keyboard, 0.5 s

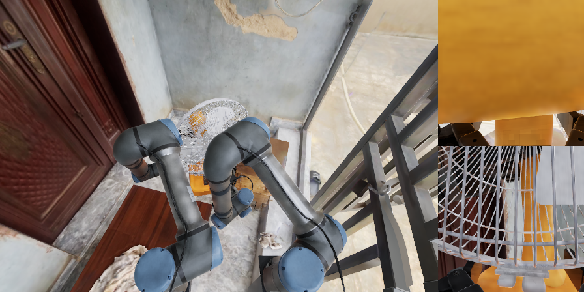R -38 995 661, -57 -13 81, 81 6 58, 82. L -63 860 798, 94 -15 31, 31 -5 -95, 78. Camera 1153, 0 77 63, 100 0 0

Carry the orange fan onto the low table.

R> a14 f11 s11 q2 L> a21 f11 s12 q3 x1
